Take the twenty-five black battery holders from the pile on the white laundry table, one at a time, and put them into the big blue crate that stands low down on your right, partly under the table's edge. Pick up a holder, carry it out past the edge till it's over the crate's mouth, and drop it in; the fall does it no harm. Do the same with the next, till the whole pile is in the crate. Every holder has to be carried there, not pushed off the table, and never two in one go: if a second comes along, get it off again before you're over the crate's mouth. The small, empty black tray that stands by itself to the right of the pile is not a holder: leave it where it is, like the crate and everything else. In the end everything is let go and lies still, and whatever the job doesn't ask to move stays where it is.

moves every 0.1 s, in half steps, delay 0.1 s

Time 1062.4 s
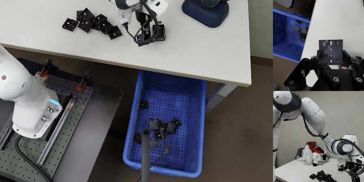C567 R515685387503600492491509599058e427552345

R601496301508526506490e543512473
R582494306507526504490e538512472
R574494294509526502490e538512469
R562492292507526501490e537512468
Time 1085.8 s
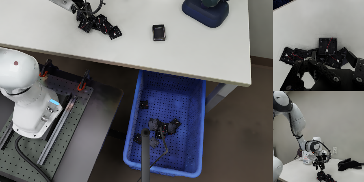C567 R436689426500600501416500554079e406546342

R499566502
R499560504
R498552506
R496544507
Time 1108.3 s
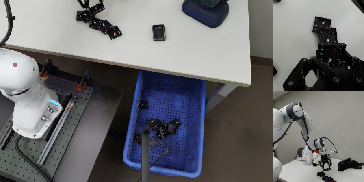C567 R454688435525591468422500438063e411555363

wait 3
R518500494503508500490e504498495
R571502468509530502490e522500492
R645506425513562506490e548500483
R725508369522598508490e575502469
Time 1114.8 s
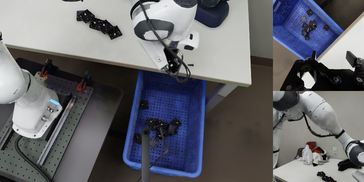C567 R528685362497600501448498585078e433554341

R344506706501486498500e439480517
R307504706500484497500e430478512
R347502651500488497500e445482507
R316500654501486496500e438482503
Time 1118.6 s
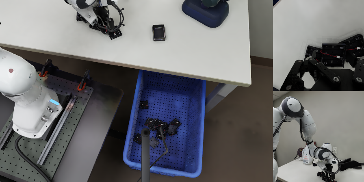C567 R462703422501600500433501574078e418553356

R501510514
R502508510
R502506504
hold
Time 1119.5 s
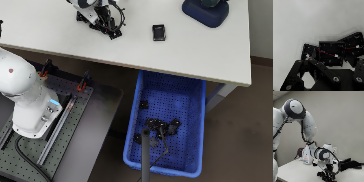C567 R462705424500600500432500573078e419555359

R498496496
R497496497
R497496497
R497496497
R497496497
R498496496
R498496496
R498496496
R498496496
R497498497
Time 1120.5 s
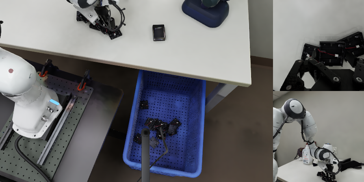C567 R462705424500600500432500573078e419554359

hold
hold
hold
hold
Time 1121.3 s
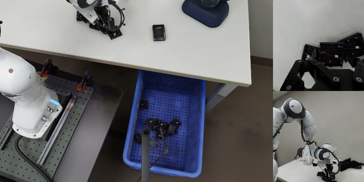C567 R462705424500600500432500573076e419554358

R502500501501500498460
R502500501501500498460
R502500501501500498460
R502500501501500498460
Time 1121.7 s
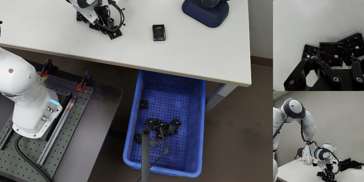C567 R462705424500600500432500573058e419554358

R502500501501500498460
hold
hold
hold
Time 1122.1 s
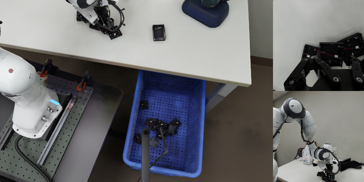C567 R462705424500600500432500573058e418554358

hold
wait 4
R502454501
R502408501
R498394499
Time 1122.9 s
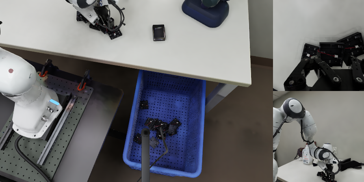C567 R462703424501600501431500572058e418553356

R497394495
R495426493
R493462489
R493490489495502503490
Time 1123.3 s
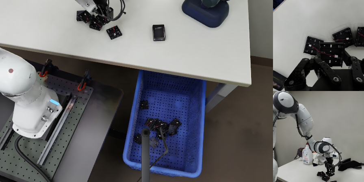C567 R463689425501600502431499572058e414549348

R493502489495502503490
R495504493495502503490
R497504495495502503490
hold
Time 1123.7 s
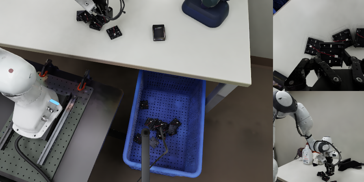C567 R462688424501600501431500572058e413548346

hold
R502500504
R502498507
R502500507
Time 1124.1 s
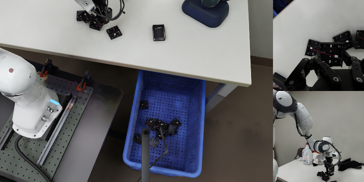C567 R462688423500600500431500573058e413548346

R503500505
R502502504
R502504501
R502504501
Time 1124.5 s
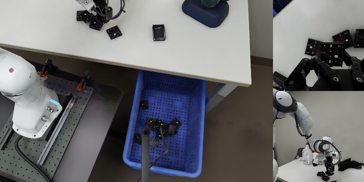C567 R462688424500600500431500573058e413548346

R500504500
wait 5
R511500496e503500500
R544500482502504501490e510502500
R592500457502508501490e523506501
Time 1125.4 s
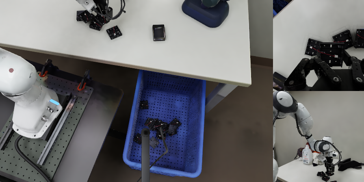C567 R463688423500600500432500573058e414549347

R648500425500512503490e538510501
R695500386500514503490e554514500
R725500346501514506490e565518497
R665502382501508506490e550514499
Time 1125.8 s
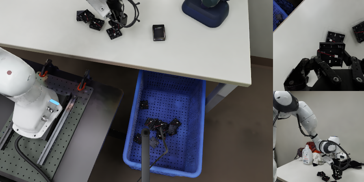C567 R488688409500600500439500580058e419550346

R665500356502508504490e555516496
R667500329502510504490e559518491
R684496276502512501490e568522481
R639496322502508501490e554518485
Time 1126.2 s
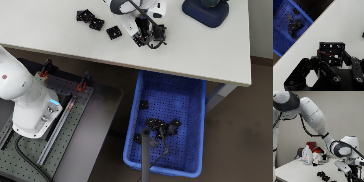C567 R510687387499600500445499584058e426551344

R628494300502508501490e555518478
R609492295502506501490e553520476
R603490274500506500490e554520472
R590488268500506500490e551520469
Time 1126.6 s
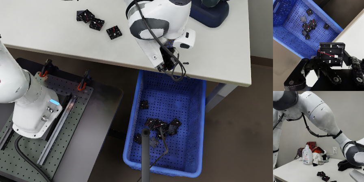C567 R531685354499600500452500588058e433554340

R566490303501504498490e544518472
R541494368e531514481
R522500438e519510492
R510504485
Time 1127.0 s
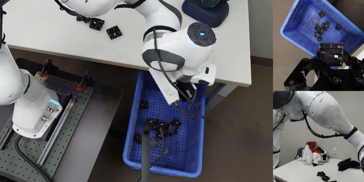C567 R540683324500600499457501590058e439555336

R506506505502494501490
R502506507502494501490
R502504504
R500504503
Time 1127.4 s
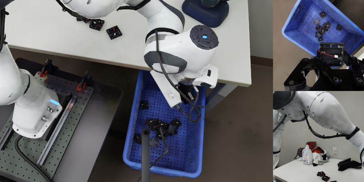C567 R541683323500600499456501590058e440556336

hold
hold
hold
hold
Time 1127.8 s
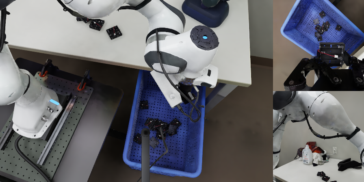C567 R541684324500600500455500589058e440556336

R501498498500500500520
R501494498500500500520
R501496498500500500520
R498496499500500500512
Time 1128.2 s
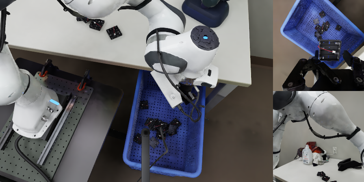C567 R542683324500600500454500589071e440556336

hold
hold
hold
hold
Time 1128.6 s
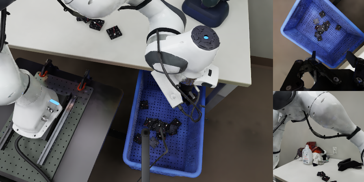C567 R542683324500600500454500589079e440556336

hold
R490502534500488500500e493496505
R466514623502456501500e479492519
R420526745500412503500e458484538
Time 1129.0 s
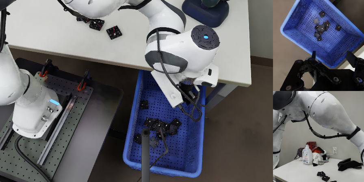C567 R541683326500600500451499587079e440556337

R422522718500424503500e458484535
R364524785500392500500e436476543
R394512685501420496500e445478522
R330514735502386494500e425470521
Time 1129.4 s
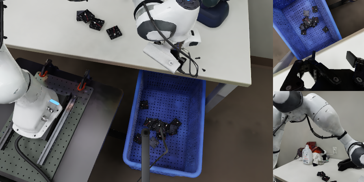C567 R529688364495600501419496558079e436556344

R369504656501416493500e440474507
R301506701504386493500e420470509
R351500634504418493500e439476499
R299502653505396491500e426474499
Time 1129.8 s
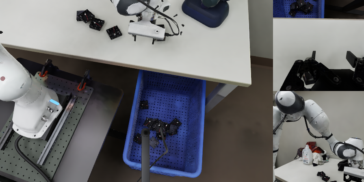C567 R507691395495600499401495512079e428554349

R286502637505392491500e425474493
R309500607505406491500e434476489
R372496561504440493500e453482485
R443492513504470493500
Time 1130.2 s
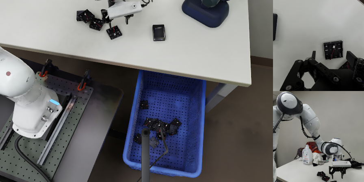C567 R477693418497600498407496463079e420552351

R493490486505486494500
R508492481505494494500
R506494484504496495500
R502494488504498495500
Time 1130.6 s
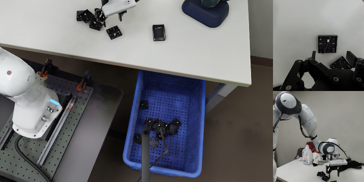C567 R473692419498600499411497455079e418551350

R498494490
R497494495
R497496497
hold
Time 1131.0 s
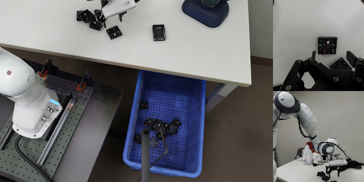C567 R473692418499600500411499454079e417550349

hold
R499502504
R500502503
R500504503
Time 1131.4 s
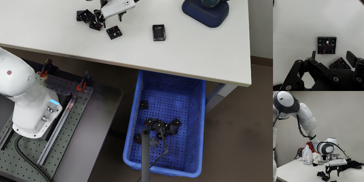C567 R473691418500600500411500454079e417550348

R503504503
R503504503
R503504503
R500504503
R500504503
R500504503
R500504503
R503502503
R502502504
R502500504
R502500504
R502500504
hold
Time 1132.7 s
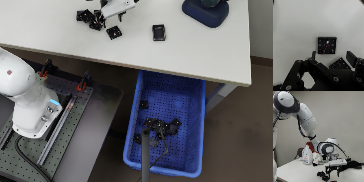C567 R473691418500600500411500454079e417550348

hold
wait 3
R500528500
R502550501
R502560501
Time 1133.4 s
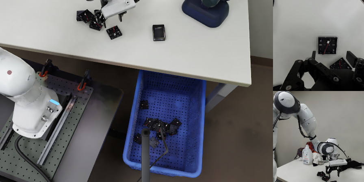C567 R473692418500600500411500454079e418550349

R500564500
R499556502
R499546504
R499536504
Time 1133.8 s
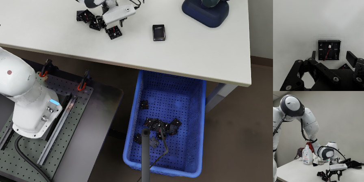C567 R473702418500600499410500456079e421554355

R502528504
R502524504
R503520503
R502518501
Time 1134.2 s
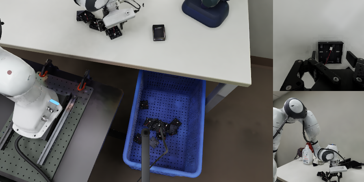C567 R473706418500600499410500456079e422555358

R502518501
R502518501
R502512501
R502508501
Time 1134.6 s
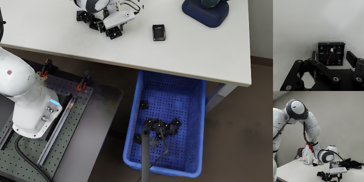C567 R473708418500600499410500456079e423557360

hold
hold
hold
hold
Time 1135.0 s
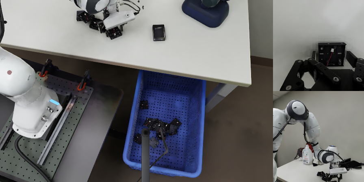C567 R473709418500600499410500456079e423557361

hold
hold
hold
R498500499500500500460
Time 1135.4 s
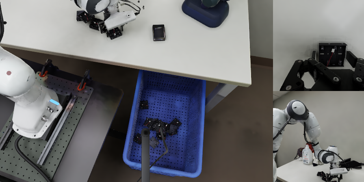C567 R474709418500600500411500455079e424557360

R498500499500500500460
R498500499500500500460
R498498499500500500460
R498498499500500500460
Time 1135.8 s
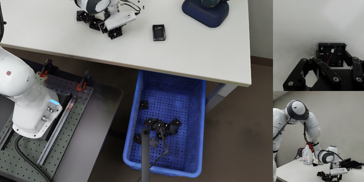C567 R473709418499600500411500454063e424557360

R498498499500500500460
R498454499500500500460
R498408499
R498390499
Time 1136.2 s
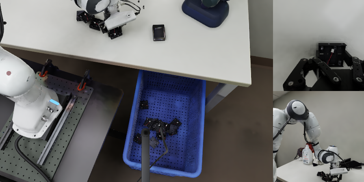C567 R474708419500600500411500454063e423556359

R498384493
R495414488
R493448484
R490476481493502499490
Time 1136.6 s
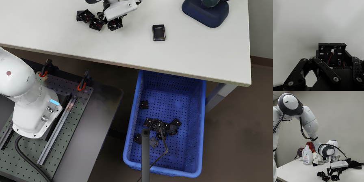C567 R475695421499600503411501454063e419552352

R488490480493502499490
R488494480493504499490
R491492485
R494490492
